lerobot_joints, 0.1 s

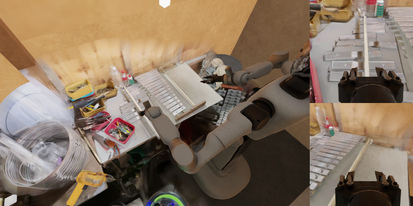R joints -1 48 -63 128 95 -12 67, 478 -11 217, 77 29 -57, 36 -93 0, 56. L joints 85 -17 -30 -90 -78 32 -6, 527 547 89, 66 4 -75, 6 -100 0, 50. Camera -75 755 1079, 51 -28 -81, -49 -87 -1
{"right_j1.pos": -1.5, "right_j2.pos": 47.9, "right_j3.pos": -63.2, "right_j4.pos": 127.9, "right_j5.pos": 95.1, "right_j6.pos": -11.6, "right_j7.pos": 67.0, "right_grip.pos": 55, "left_j1.pos": 84.8, "left_j2.pos": -16.8, "left_j3.pos": -30.5, "left_j4.pos": -89.7, "left_j5.pos": -77.9, "left_j6.pos": 32.5, "left_j7.pos": -6.3, "left_grip.pos": 50}

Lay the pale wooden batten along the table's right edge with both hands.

{"right_j1.pos": -1.5, "right_j2.pos": 47.9, "right_j3.pos": -63.2, "right_j4.pos": 127.9, "right_j5.pos": 95.1, "right_j6.pos": -11.6, "right_j7.pos": 67.0, "right_grip.pos": 55, "left_j1.pos": 80.9, "left_j2.pos": -17.8, "left_j3.pos": -27.5, "left_j4.pos": -88.4, "left_j5.pos": -76.7, "left_j6.pos": 32.9, "left_j7.pos": -5.9, "left_grip.pos": 49}
